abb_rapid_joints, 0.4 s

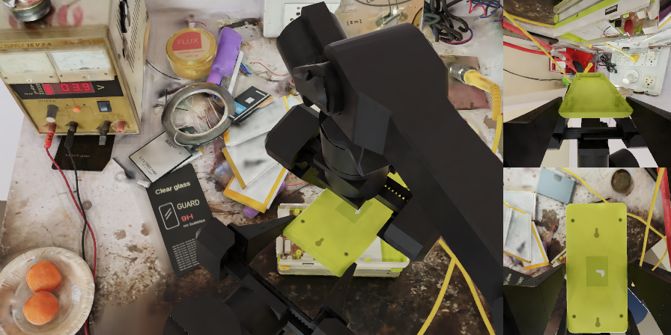R joints 21 100 88 -77 11 62, 312 -93 150, 8 -17 -98, -66 -75 7, 76. L joints -41 72 12 51 1 177, 262 -52 147, 73 -66 -17, 66 75 -6, 73. Camera 65 12 683, 48 1 -88, 2 -100 0
T_ROB_R: MoveAbsJ [21.2,99.8,87.9,-76.7,10.7,61.9], vmax, fine, tool0;
T_ROB_R: g_MoveTo 76.0;
T_ROB_L: MoveAbsJ [-41.1,72.3,11.7,50.5,0.8,176.5], vmax, fine, tool0;
T_ROB_L: g_MoveTo 73.5;

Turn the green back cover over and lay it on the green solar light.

T_ROB_R: MoveAbsJ [21.3,99.9,87.9,-76.8,10.9,62.0], vmax, fine, tool0;
T_ROB_R: g_MoveTo 67.9;
T_ROB_L: g_MoveTo 86.0;
